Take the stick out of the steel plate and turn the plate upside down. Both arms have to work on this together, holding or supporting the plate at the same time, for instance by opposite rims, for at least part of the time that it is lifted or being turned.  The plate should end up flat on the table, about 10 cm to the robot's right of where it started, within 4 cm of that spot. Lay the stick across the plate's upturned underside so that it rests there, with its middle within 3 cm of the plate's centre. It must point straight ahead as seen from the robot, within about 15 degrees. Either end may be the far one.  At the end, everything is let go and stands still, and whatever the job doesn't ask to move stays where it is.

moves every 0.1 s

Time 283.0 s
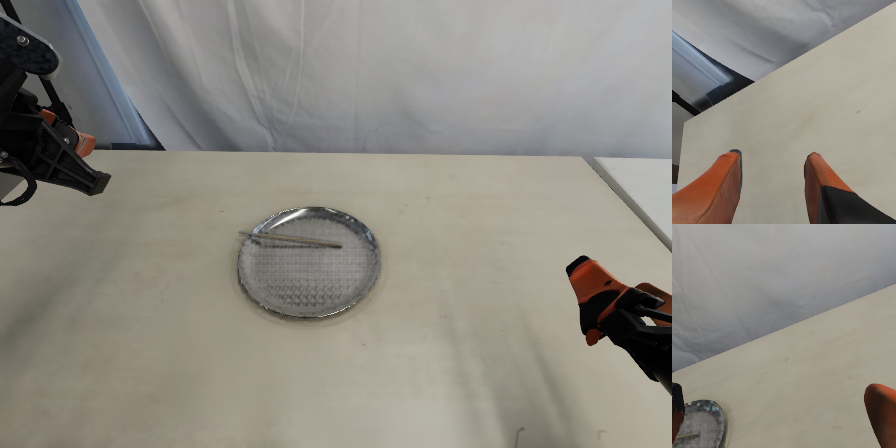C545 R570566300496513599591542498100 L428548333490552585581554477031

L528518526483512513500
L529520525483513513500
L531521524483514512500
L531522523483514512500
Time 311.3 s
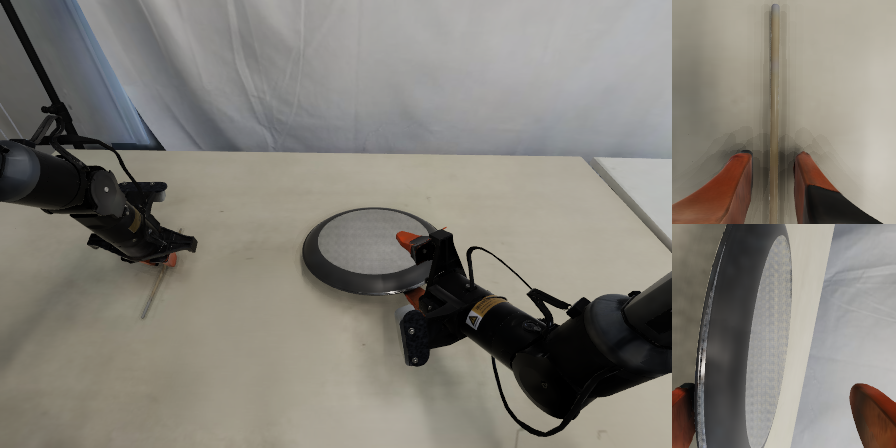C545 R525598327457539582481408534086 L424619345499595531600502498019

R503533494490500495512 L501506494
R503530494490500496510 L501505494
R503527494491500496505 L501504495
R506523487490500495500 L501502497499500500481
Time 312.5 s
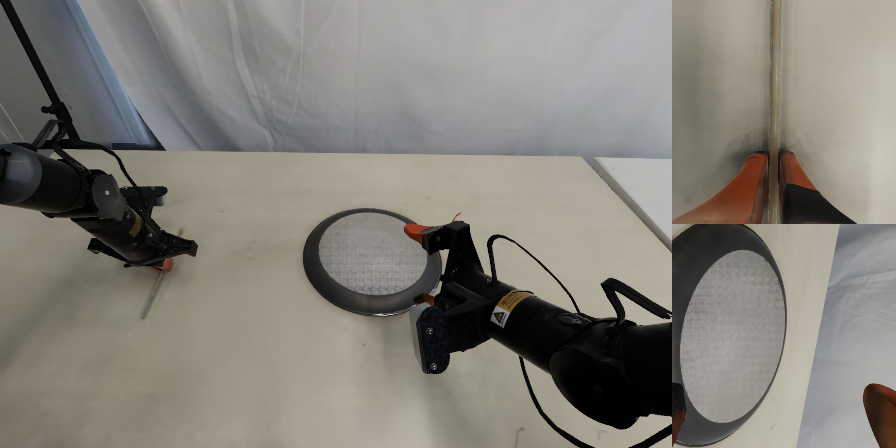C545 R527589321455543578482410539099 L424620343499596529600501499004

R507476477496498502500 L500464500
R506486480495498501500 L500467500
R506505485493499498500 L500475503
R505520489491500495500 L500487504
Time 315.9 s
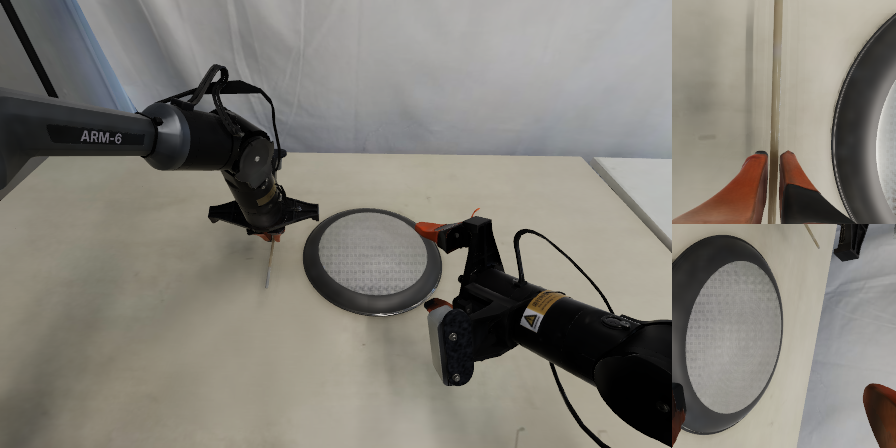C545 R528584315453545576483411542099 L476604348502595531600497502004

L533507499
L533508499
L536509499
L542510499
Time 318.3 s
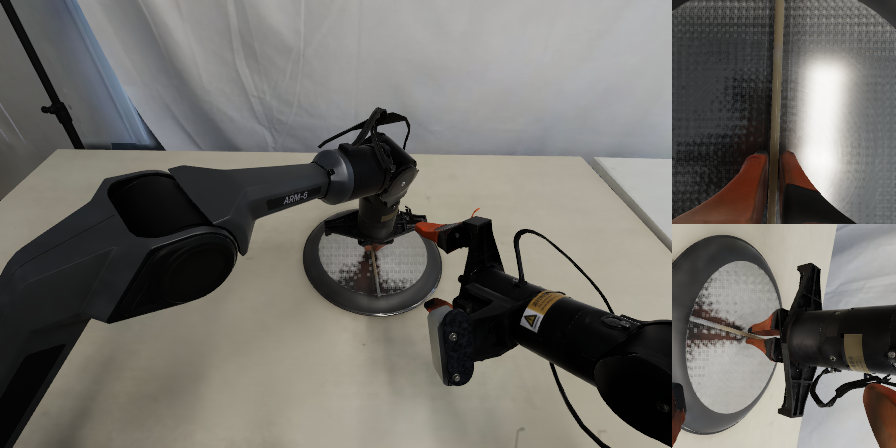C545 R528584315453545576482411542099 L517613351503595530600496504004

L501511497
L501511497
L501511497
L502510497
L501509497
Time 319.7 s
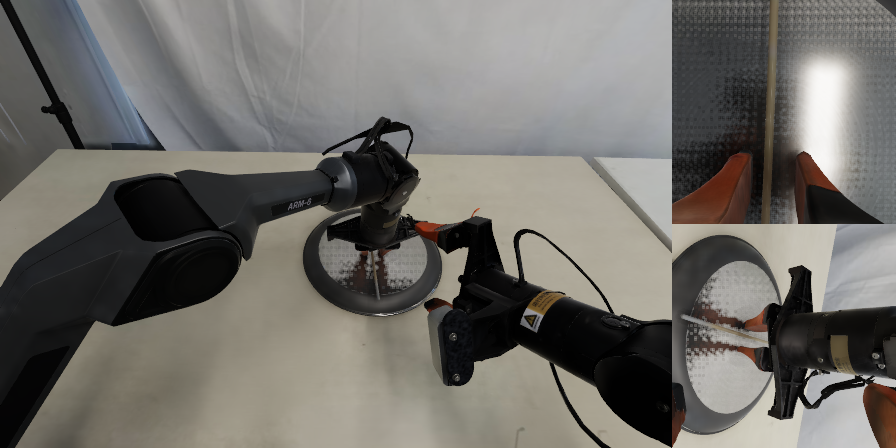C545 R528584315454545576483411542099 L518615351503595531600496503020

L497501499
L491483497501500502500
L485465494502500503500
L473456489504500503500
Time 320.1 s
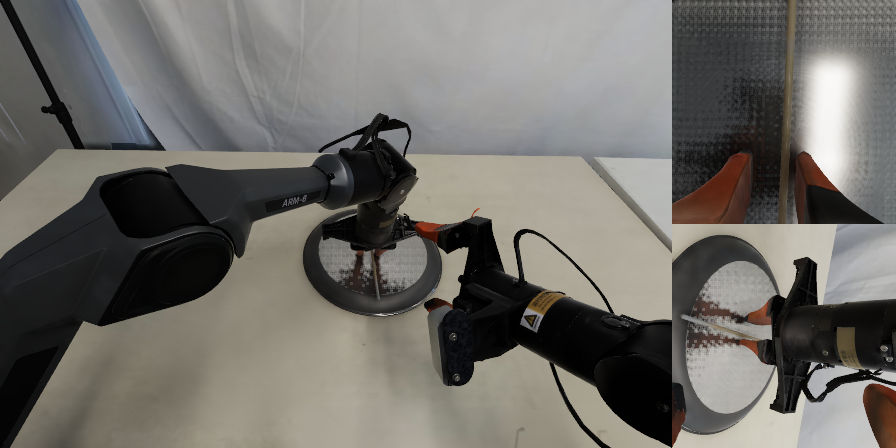C545 R528584315454545576483411542099 L516614349501595530600498503020

L465449486506500502500
L462457486506500501500
L464465488506500500500
L470473491505500499500
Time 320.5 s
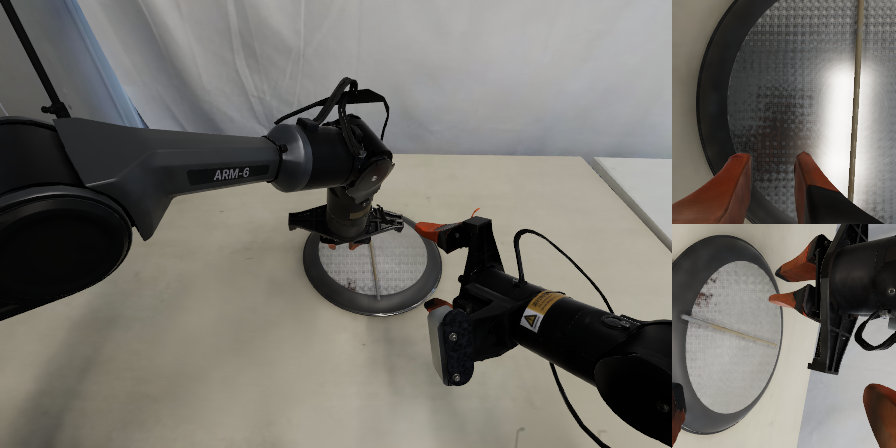C545 R528584315454545576483411542099 L502602342496594533600504502020

L469477492505500498500
L469479493505499498500
L470481493505499498500
L481484498505500497500
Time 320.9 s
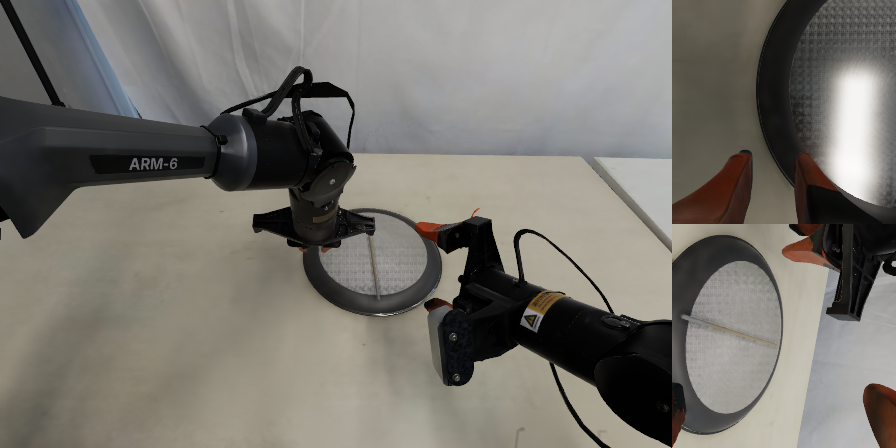C545 R528584315454545576483411542099 L492598338494594535600505503020

L485485499504500497500
L487486500504500497500
L487487499504500497500
L489488500504500498500
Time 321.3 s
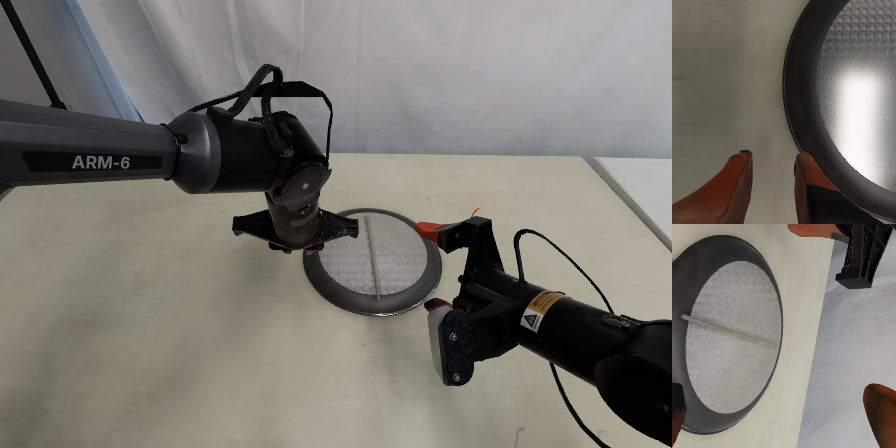C545 R528584315454545576483411542099 L486597335494593536600505503020

L491488501503500497500
L493488502503500497500
L494488502503500497500
L495489502503500497500
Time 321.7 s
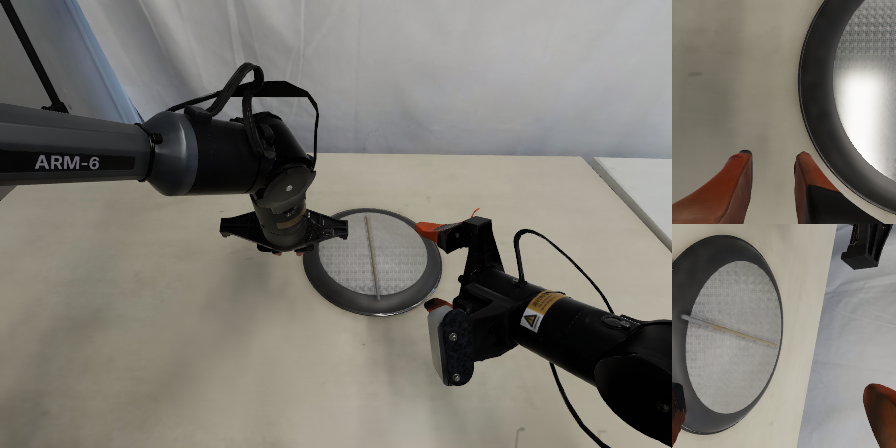C545 R528584315454545576482411542099 L483596334494593537600505503020

L494489502503500498500
L496489503503500498500
L498489504503501498500
L501490505503501498500
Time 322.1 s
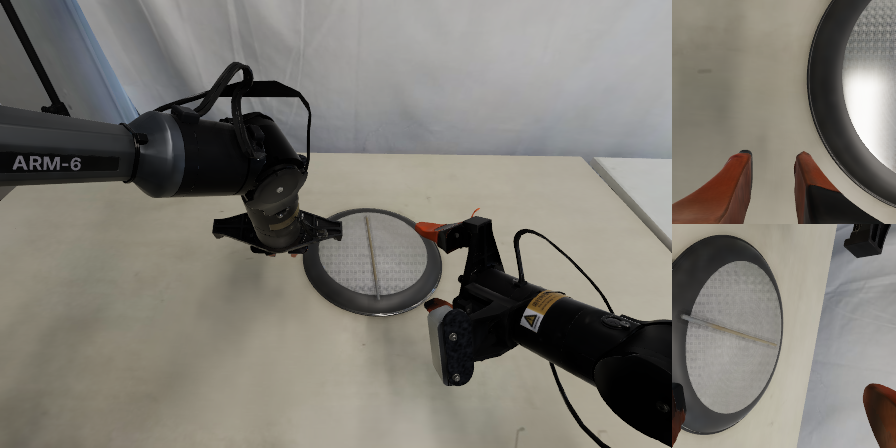C545 R528584315454545576482411542099 L481596333494593537600505504020

L502490505503501497500
L502490505503500497500
L502491505503500497500
L502492505502500498500
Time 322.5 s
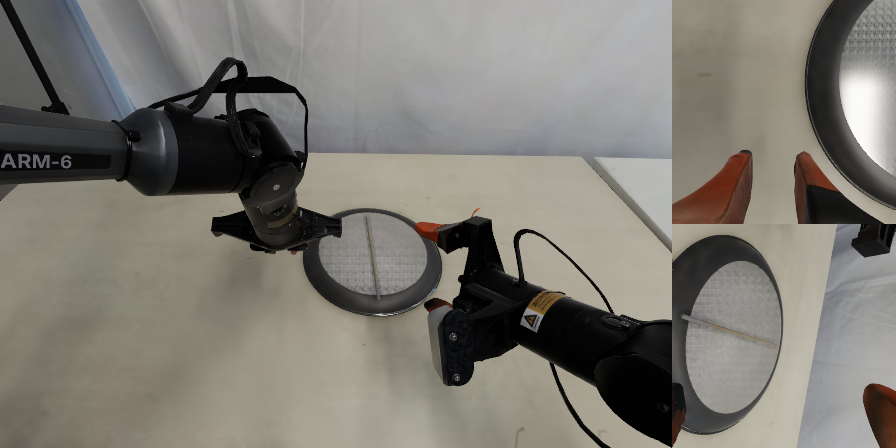C545 R528584315454545576482411542099 L481594333495592538600504504020

L501495504
L501496503
L502496502
L502497501
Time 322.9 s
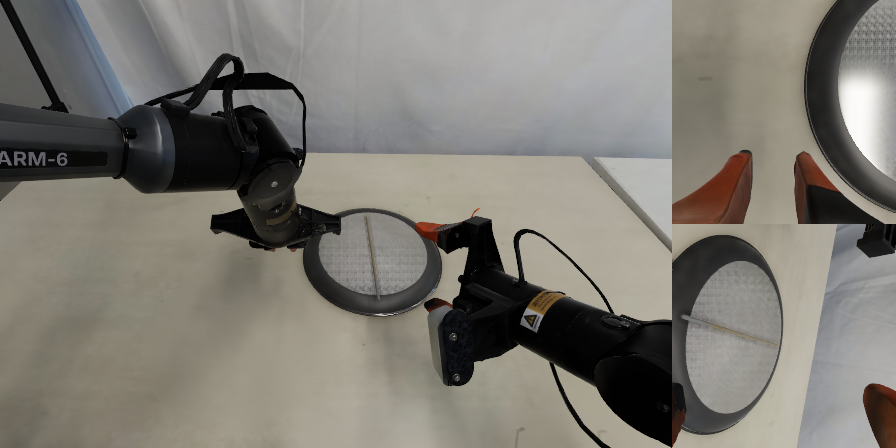C545 R528584315454545576482411542099 L481594334496592539600503504020

L502498501
hold
hold
hold
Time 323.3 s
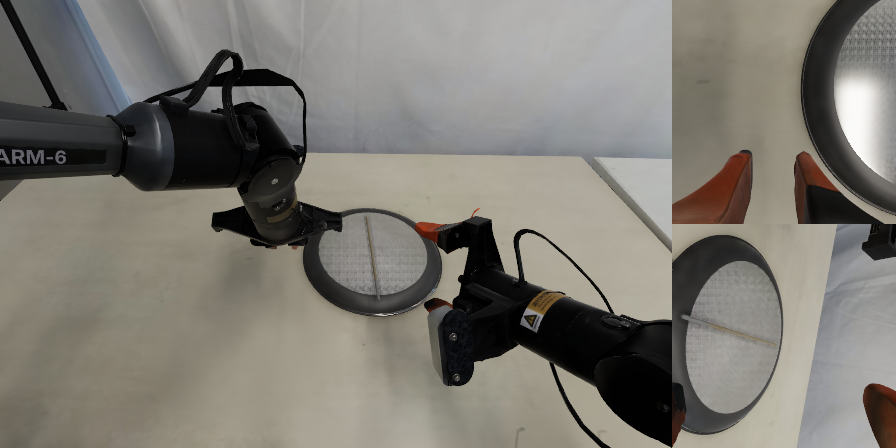C545 R528584315454545576482411542099 L481593335496592539600502504020

hold
hold
hold
hold
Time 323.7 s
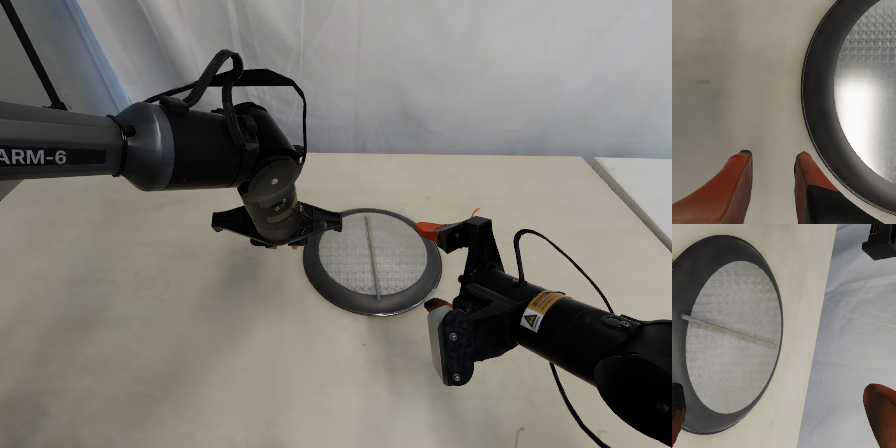C545 R528584315454545576482411542099 L481593335496592539600502504020

hold
hold
hold
hold
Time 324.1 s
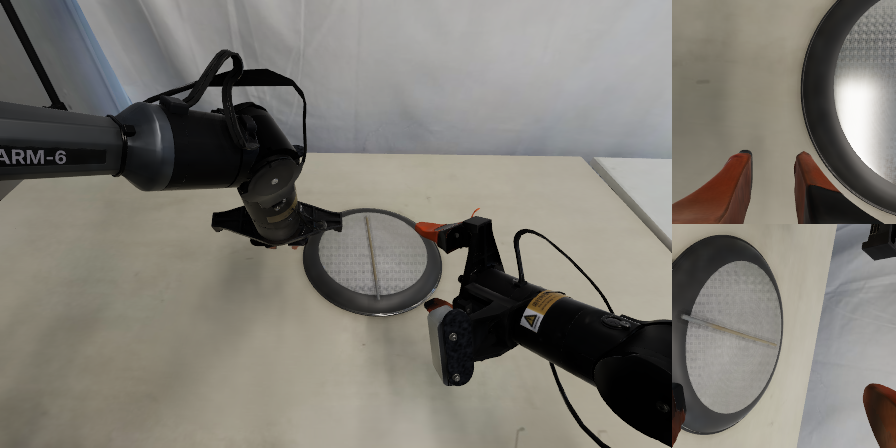C545 R528584315454545576482411542099 L481593335496592539600502504020

hold
hold
hold
hold
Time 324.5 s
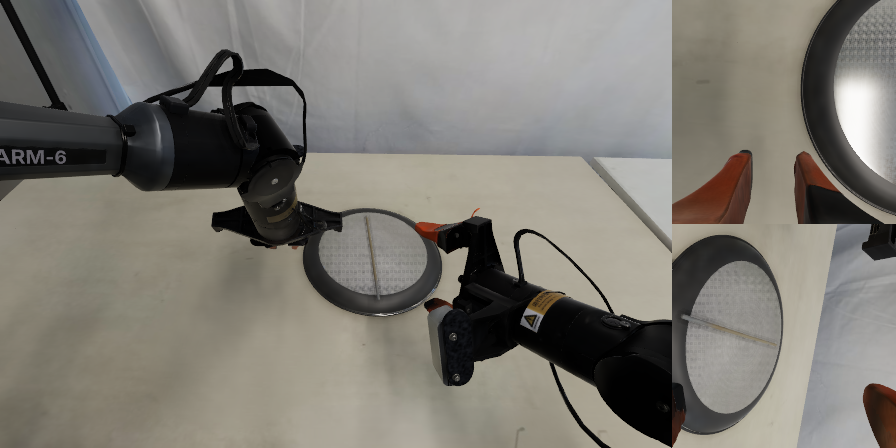C545 R528584315454545576482411542099 L481593335496592539600502504020

done
